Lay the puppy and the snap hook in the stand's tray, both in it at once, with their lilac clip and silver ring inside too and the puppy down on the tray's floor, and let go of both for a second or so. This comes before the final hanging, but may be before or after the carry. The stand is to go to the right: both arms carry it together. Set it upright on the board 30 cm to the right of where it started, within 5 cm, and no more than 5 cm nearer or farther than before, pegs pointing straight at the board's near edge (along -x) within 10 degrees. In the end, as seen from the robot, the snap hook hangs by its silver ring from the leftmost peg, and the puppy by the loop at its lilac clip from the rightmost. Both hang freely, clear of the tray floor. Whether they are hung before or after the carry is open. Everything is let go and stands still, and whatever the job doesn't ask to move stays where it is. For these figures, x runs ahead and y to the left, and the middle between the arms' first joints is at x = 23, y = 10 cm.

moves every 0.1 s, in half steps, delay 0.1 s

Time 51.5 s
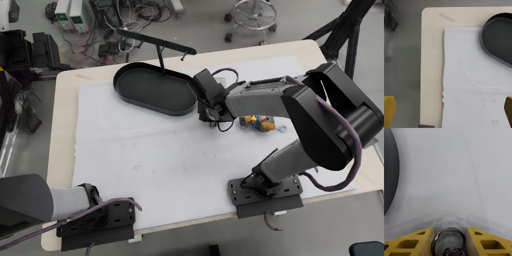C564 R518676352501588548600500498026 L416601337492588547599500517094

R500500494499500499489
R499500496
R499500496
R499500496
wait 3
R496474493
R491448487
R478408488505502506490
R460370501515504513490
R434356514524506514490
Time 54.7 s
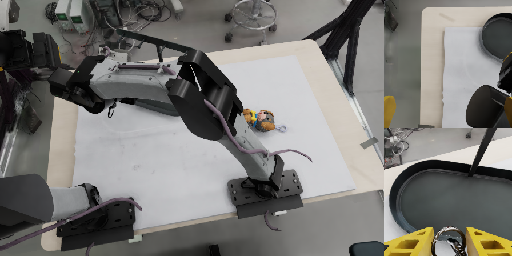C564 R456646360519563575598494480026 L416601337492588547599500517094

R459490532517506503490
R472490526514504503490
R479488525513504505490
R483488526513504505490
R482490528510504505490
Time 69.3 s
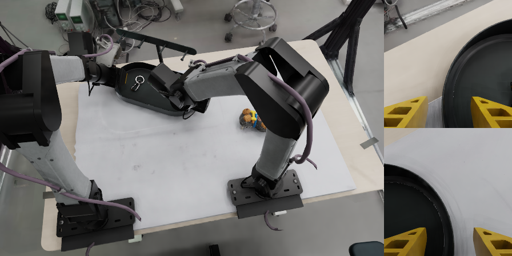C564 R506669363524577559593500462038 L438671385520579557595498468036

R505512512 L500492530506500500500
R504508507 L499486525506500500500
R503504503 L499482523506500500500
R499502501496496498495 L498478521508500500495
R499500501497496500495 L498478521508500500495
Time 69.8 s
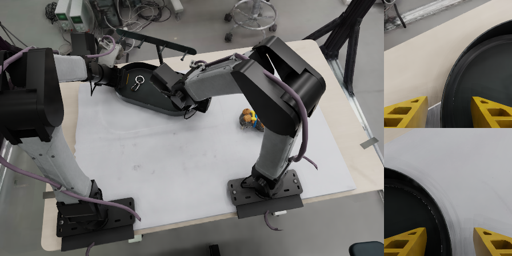C564 R507670364525577559593499463037 L438672386521580557595498468035

R498500504497496500491 L498482518506500500491
R498500504499496499491 L498482515506500500491
R497498503499498499491 L499484514504500502491
R497498503500498500491 L498492507503500500491
R497498503500500500491 L498494504500500500491
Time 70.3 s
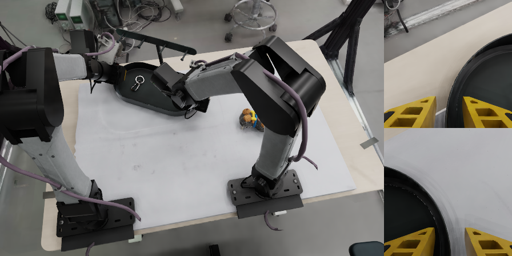C564 R508671364524577558593498464022 L438670388520578559595499468019

R497498503500500500491 L500498500500500500492
R497496503501500501492 L500498500500500500493
R497496503501500501494 L500502500500500500495
R497496503501500501495 L500500500500500500495
R497496503501500501495 L497502500500500500495
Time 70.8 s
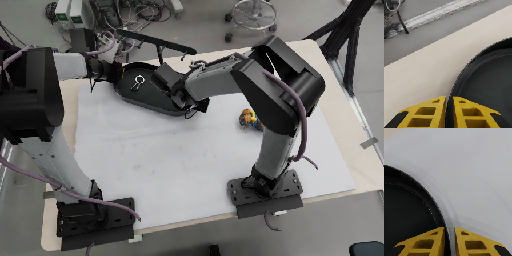C564 R507671364524578558593498464006 L438670389521578559595500468005

R500496503 L497500500
R500496503
R500496503 L499502499499498499506
R500496503503504503506
R499496501503504503500
R500496503503504503500
R500496503503504503500
R499496501
R500496503
R500496503
R500496503
R499496501
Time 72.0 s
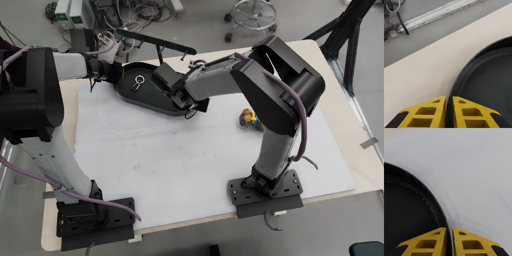C564 R507671364524578558594497466004 L438670389521578559594501467004

hold
R500496503
R500496503
hold
hold
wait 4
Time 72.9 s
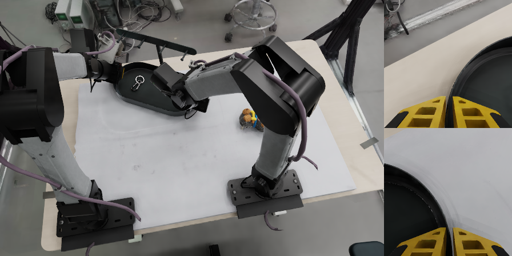C564 R507671364524578558594498465004 L438670389521578559594500467004

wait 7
R506480503 L506482500
R511464503 L510466499500498500500
R531458510503496500500 L526460498503494500500
R547456522504492502500 L540454499506492500500
R567466528506486500500 L557454497508488503500
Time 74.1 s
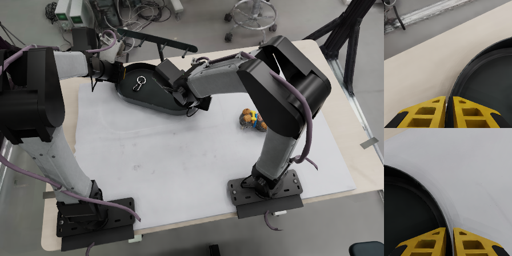C564 R510668364524579556593497465004 L441670388521580557595497470005

R578480528504480499500 L565456494508486506500
R566486524504480499500 L554460491510488507500
R564488522503478497500 L554466488508486506500
R567490525504476499500 L556466487510484505500
R563488524504476499500 L554464488511486506500
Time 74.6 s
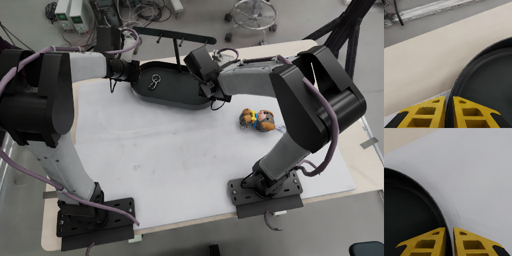C564 R525667369519579558596498472005 L454669387515581557598497479005

R564486525504476499500 L557464488511484506500
R564488528506474500500 L559462487512484508500
R557488526504476502500 L553460489512486508500
R557488526504474502500 L556460489512486508500
R558490528506472503506 L560460491512484508500
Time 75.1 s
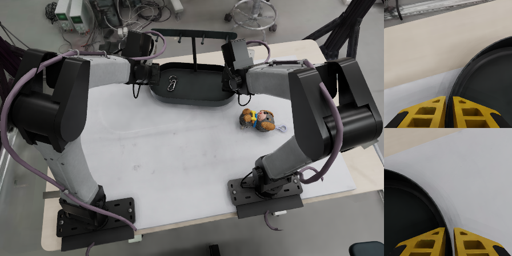C564 R540666374513580559598497481005 L468669383509581558599497489005

R551490526506474503500 L555458498512486508500
R554490526506474503500 L559458502514484506500
R554492529506470503500 L562462505514482506500
R547492530506470503500 L555464509514484506500
R545490537506468503500 L555464509514482506500
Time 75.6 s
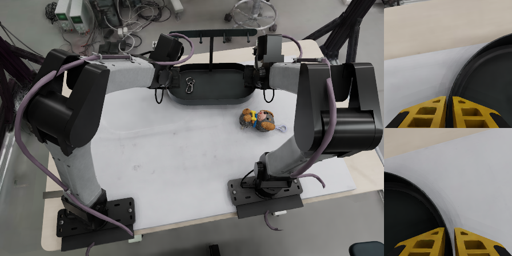C564 R556666378507580559599499489006 L482669379503582558600498498004

R548488546507464502500 L559462511515478508500
R541484544508466503500 L553460513517480506500
R541484544508466503500 L556462511517480506500
R538486541508466503500 L553462511515480508500
R530486538510468505500 L545462513517484506500
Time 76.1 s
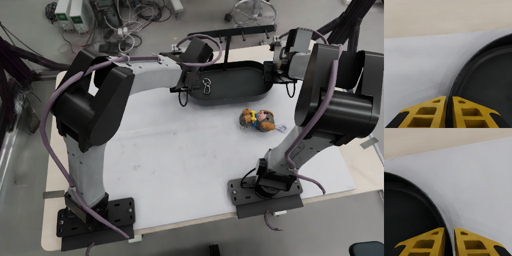C564 R569667383501581559600499499006 L496669377496582557600499509004

R523488533510470505500 L538466514517486506500
R512492530508472506500 L529466514517488506500
R509494527508476506500 L522468518517490509500
R501500521508478506500 L513474518517492509500
R495504518510480507500 L506476519517494509500
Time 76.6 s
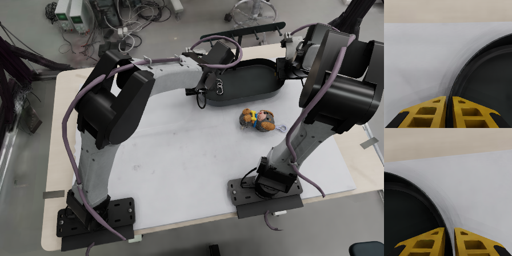C564 R578667387497581559600499507006 L506669375492582557599499516004

R491510517508482506500 L502482520515496508500
R487508512507482507500 L499480520514498509500
R488510508505484506500 L498486518512498508500
R488516505504484504500 L499492517511500506500
R488520505504486504500 L499498517511500506500
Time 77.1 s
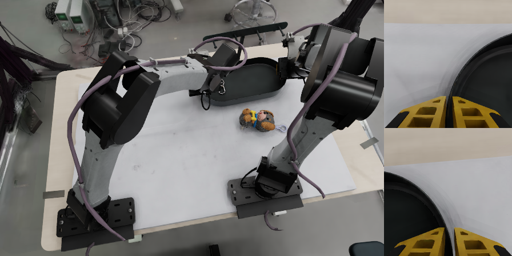C564 R579668389495579561600500509006 L507670375489580559598500519004

R489522502501486504500 L501500516508500506500
R486520499501486504500 L498500513507500505500
R485518498500486503500 L497500511505502506500
R483516497500486503500 L498500510505502506500
R485516498500486503500 L498500510505502506500
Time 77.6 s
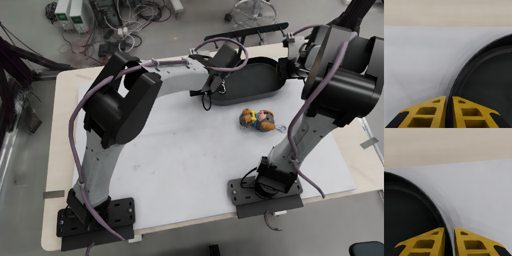C564 R579669390494578562600501509006 L507670376488579560598500519004

R485516498500486503500 L498500510505502506500
R486516497500486503500 L498500510505502506500
R485514495500486503500 L498500510504502504500
R485510495500488503500 L498500507
R485506495500490503500 L498500507
R486504497500492503500 L498500507
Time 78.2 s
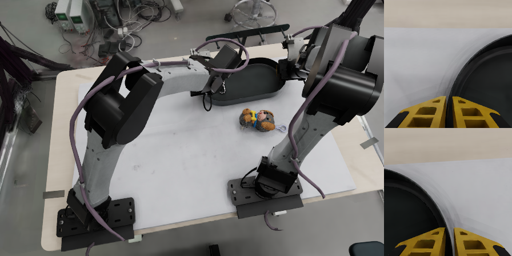C564 R580670390492578562599500512005 L508670376488578561598501519004

R486504497501494504500 L497500506
R486504497501496504500 L497500506
R486504497500496506500 L497500506
R486504497498496504500 L498500504
R486504497 L498500504
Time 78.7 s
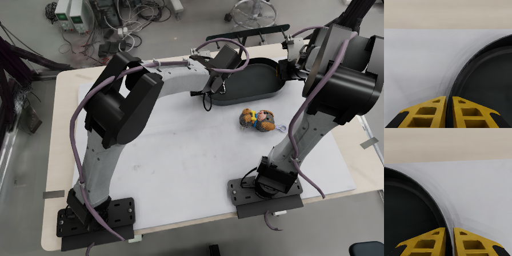C564 R580670390492578562599499513005 L508670377488578561598501519004

R486502497498496504523 L498500504501502501524
R489504497498498504523 L498500504501502501524
R496504496499500501513 L494498500498502504513
R506506495 L496494498
R509506495497504494500 L496492498
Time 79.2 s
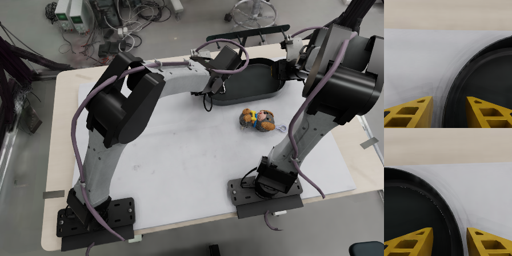C564 R577670390487577563599504516027 L508671377488577562598500520027

R510502496497504494500 L497492500
R512482481493512498500 L502470485
R514460465490518504500 L507448466
R517434457491528508500 L506422451507510496500
R517418457494534511500 L509396445517516489500
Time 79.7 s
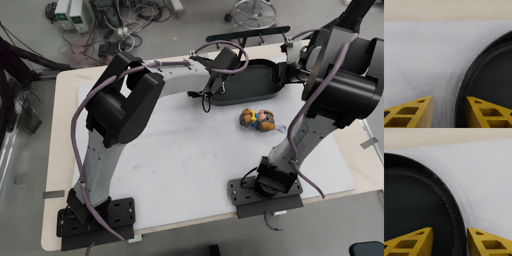C564 R577670384488582556599507511027 L505670374484579559598505520027

R518426461492540515500 L495402445525528485511
R522438468491544514500 L478428452526538487511
R526452476491546514500 L461460455523544495512
R526456478490548512500 L459476456518548499507
R525460480490548512500 L456482462517550501510
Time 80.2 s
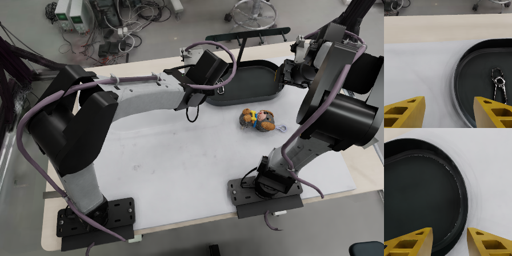C564 R576662373489588546597519486027 L503654367505566575599490503042

R525462483490548512500 L459480462518552499507
R525464483490550512500 L465480459521554499510
R525466483490550512500 L469480458523556498507
R523466481490550512500 L473484457521558497511
R523466481488548511500 L476484457521560497508
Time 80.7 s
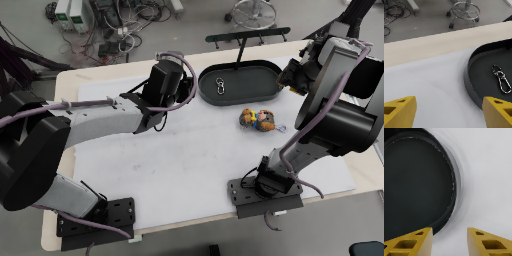C564 R576660365489593534586526457027 L491648364527551582596487477058

R523466481488548511500 L481482453523560495510
R522468482488548511500 L486480450524562494507
R522470480488548511505 L488480449524564494510
R521470481488548511505 L489480447526564492507
R522472480488548511500 L492478442527566491510
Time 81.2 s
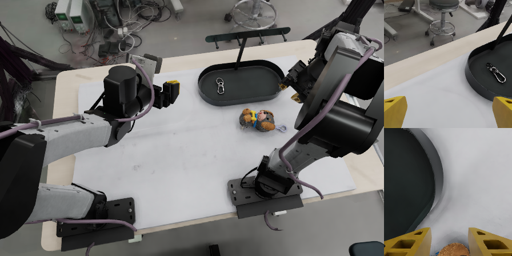C564 R575659357486596522567526431031 L481644361549535580587488452075

R521472481488548511500 L494476437527568491507
R519474480487548512500 L494476435527568491510
R516474479488546514500 L495476433529568490507
R515478481488546514500 L502486435523560492507
R512482481487546515500 L508500438514554495500
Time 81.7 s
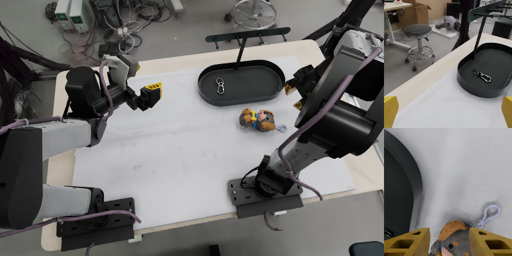C564 R576656349480597513542520411032 L472637358571516568569496428090

R512488481485546516500 L515504445507542496500
R511494479485546516500 L519504455504530496500
R511508476484546518500 L518504464503522497500
R508518473484544518500 L514506471500516500500
R504530472484538518500 L512510475499512499500
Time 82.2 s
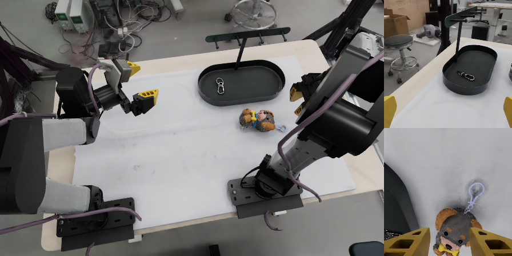C564 R576656343473596508513512402032 L472636354582511557557499418093

R497534470485532516500 L511508476500510500500
R497532476488526514500 L509506481500508500500
R499526482491520511500 L506504486
R503522489494516508500 L505502493
R505520490494514508500 L502500496
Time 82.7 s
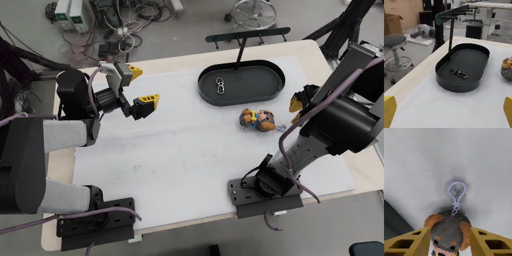C564 R575661337465594505495503400032 L473637351584511553553499416093

R505520490495512507500
R505520490494512505500
R502518490494512505500
R503516492496510504500
R503512494497508503500
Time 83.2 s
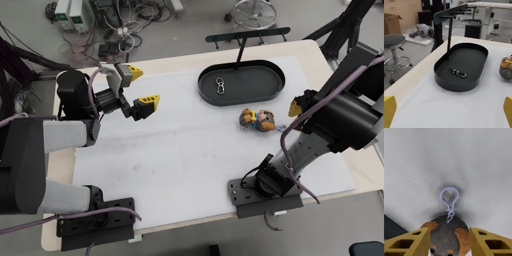C564 R575664336462593504488499401032 L473637351584511552553498415093

R506508497
R504506499
R506506500
R506506500
R506506500
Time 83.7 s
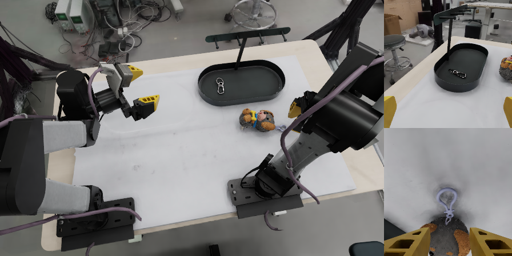C564 R575665335462592504486498401032 L473637351584511553553499415093

R504504499
hold
hold
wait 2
R493514501500492500500
R487526504500486500500
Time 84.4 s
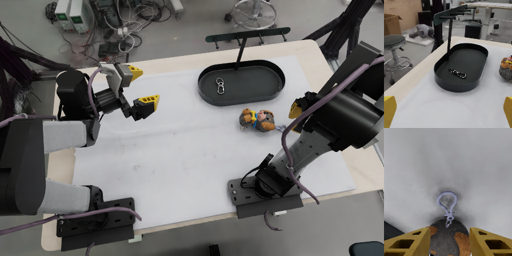C564 R576666335462592504485498401032 L473637351584511553553499415093

R483524502499484501500
R483522502499482501500
R484520504500482500500
R486522502500482500500
R487518501500484500500
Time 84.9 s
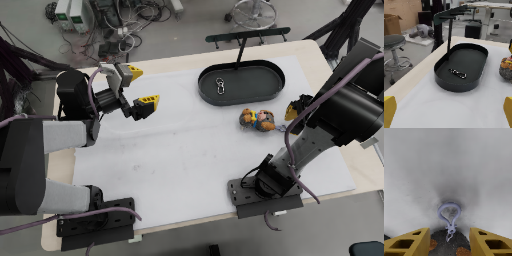C564 R574670336461592502490498401032 L473637351584511553553499415093

R490516501501486499500
R492516500501488499500
R493516498500490500500
R493516498500490500500
R494510500500490500500
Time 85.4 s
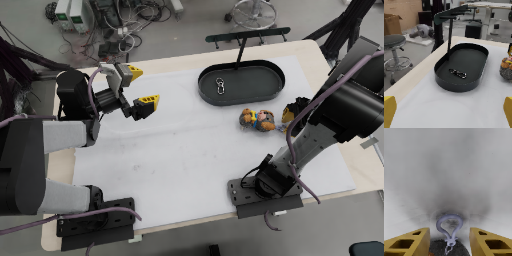C564 R573674336461592501493498400032 L473637351584511553553499415093

R494504500500490500500
R494502500501492499500
R496502501501492499500
R494500500500492497500
R496498501500492497500
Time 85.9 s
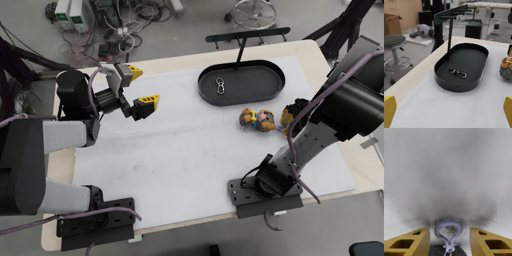C564 R573675336460592501493498400032 L473637351584511553553499415093

R497500500500494497500
hold
hold
hold
R501504501
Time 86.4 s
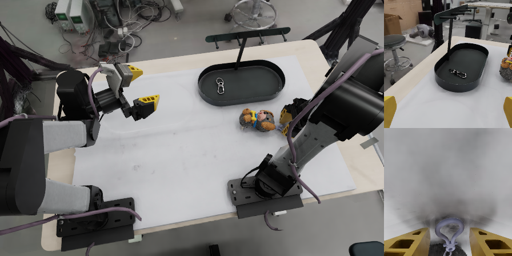C564 R572675336460592500496498400032 L473637351584511553553499415093

R503508500
R503506500
R500504497
R500504497499500501480
R500504497499500501480
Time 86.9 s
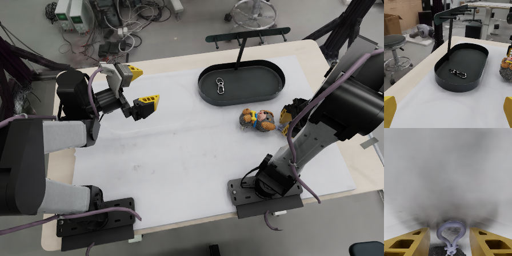C564 R572676336461592500497499400027 L473637351584511553553499415093

R500504500499500501490
R499504499499500501493
R500504497499500501493
R500504497499500501493
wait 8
R494480500
R489458500
R487436504
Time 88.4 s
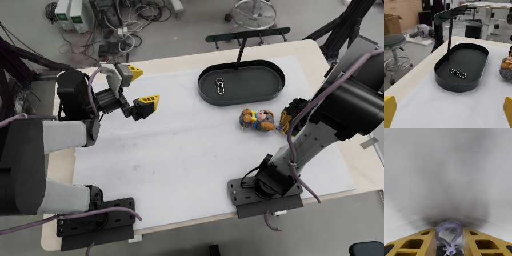C564 R571675335460592498497497400020 L473637351584511553553499415093

R495418518509504495490
R500406530511510498490
R500404533511514503490
R500398544512522513490
R499392552513530523490
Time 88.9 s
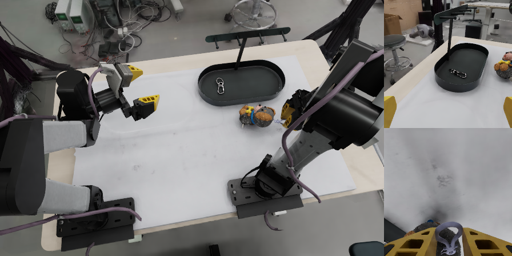C564 R569662335456590496497494400019 L473637351584511553553499415093

R497394571516534529490
R495402586516536532490
R488432596513528532490
R482452601512522527490
R477466584509516522490
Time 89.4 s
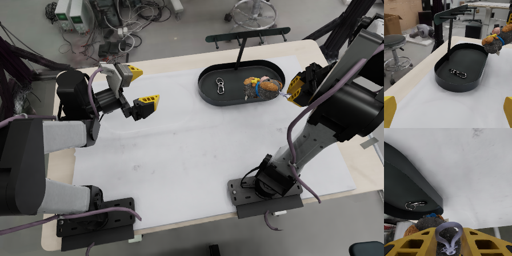C564 R569646347443582507484497401019 L473637351584511553553499415093

R474472584506514519490
R477476587506512516490
R480478584507510513490
R483488570505510512490
R488494558507508510490
